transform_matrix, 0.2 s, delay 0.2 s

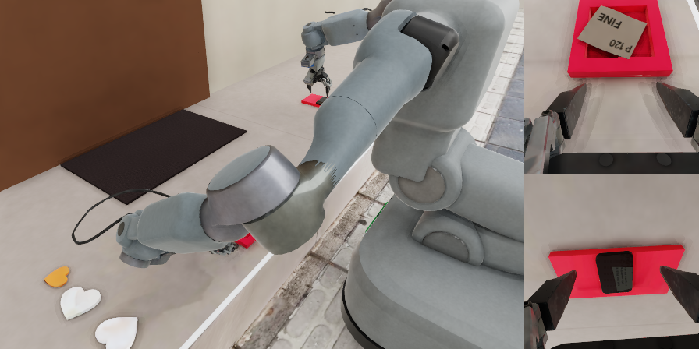R 562 -600 80, 1 -35 -94, 100 2 0, 85. L 327 328 16, 1 -75 -67, -100 -2 0, 71. Camera -149 814 686, 49 -67 -56, -81 -59 0
right matrix: -0.023 1.000 0.009 0.562 0.936 0.024 -0.350 -0.600 -0.350 0.001 -0.937 0.080; gripper: 0.085
left matrix: 0.010 -1.000 0.011 0.327 -0.665 -0.015 -0.746 0.328 0.747 0.000 -0.665 0.016; gripper: 0.071

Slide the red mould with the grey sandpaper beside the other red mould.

right matrix: -0.023 1.000 0.010 0.562 0.936 0.024 -0.351 -0.599 -0.351 0.001 -0.936 0.080
left matrix: 0.113 -0.984 0.135 0.333 -0.642 -0.176 -0.747 0.277 0.759 -0.002 -0.652 0.014; gripper: 0.072
